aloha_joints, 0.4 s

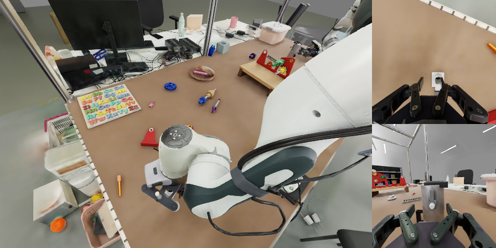R joints -44 47 -11 -116 84 78 -164, 480 -717 70, 66 76 -1, 76 -66 -1, 88. L joints -53 -21 127 -141 39 150 -70, 152 971 44, -2 3 -100, 92 39 -1, 53. Camera 4 1086 669, 47 -45 -76, -62 -78 7
[-0.919, -0.358, 2.219, -2.469, 0.676, 2.615, -1.229, 0.60, -0.760, 0.819, -0.193, -2.025, 1.464, 1.366, -2.855, 1.00]

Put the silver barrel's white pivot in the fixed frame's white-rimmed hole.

[-0.936, -0.392, 2.249, -2.461, 0.697, 2.623, -1.243, 0.60, -0.760, 0.803, -0.167, -2.045, 1.504, 1.389, -2.861, 1.00]
